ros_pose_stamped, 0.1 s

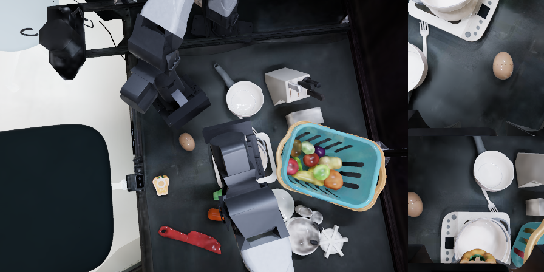R -28 12 143, 18 42 -89, 97 7 23, 46. L -169 206 95, 21 -35 -91, -87 -49 -1, 66. Camera -119 31 704, 1 11 -99, 99 -14 0
right_pose: {position: {x: -0.0283, y: 0.0122, z: 0.1429}, orientation: {x: -0.646, y: -0.726, z: -0.223, w: 0.076}}
right_gripper: {position: 0.0463}
left_pose: {position: {x: -0.1692, y: 0.2063, z: 0.0946}, orientation: {x: 0.843, y: -0.495, z: 0.185, w: 0.100}}
left_gripper: {position: 0.0658}

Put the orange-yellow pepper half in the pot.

right_pose: {position: {x: -0.0106, y: 0.0115, z: 0.1448}, orientation: {x: -0.662, y: -0.711, z: -0.229, w: 0.054}}
right_gripper: {position: 0.0412}
left_pose: {position: {x: -0.1691, y: 0.2063, z: 0.0947}, orientation: {x: 0.843, y: -0.495, z: 0.185, w: 0.100}}
left_gripper: {position: 0.0656}
